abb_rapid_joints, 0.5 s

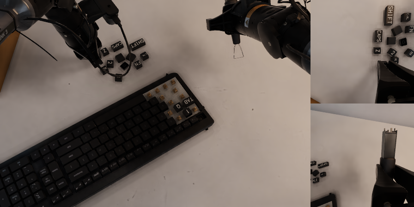R joints 22 113 -80 -12 11 16, 518 -116 109, 71 19 -68, 27 -96 1, 24. L joints -16 125 -99 -8 58 48, 459 169 32, 12 -16 -98, -82 -57 -1, 14. Camera 21 -1 674, 45 4 -89, 6 -100 -2
T_ROB_R: MoveAbsJ [21.7,112.8,-79.9,-12.4,11.5,16.4], vmax, fine, tool0;
T_ROB_R: g_MoveTo 23.6;
T_ROB_L: MoveAbsJ [-15.6,125.0,-99.4,-8.5,58.1,48.0], vmax, fine, tool0;
T_ROB_L: g_MoveTo 13.8;

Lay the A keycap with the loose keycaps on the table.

T_ROB_R: g_MoveTo 0.0;
T_ROB_L: MoveAbsJ [-15.9,125.9,-98.8,-8.3,57.6,47.7], vmax, fine, tool0;
T_ROB_L: g_MoveTo 28.8;
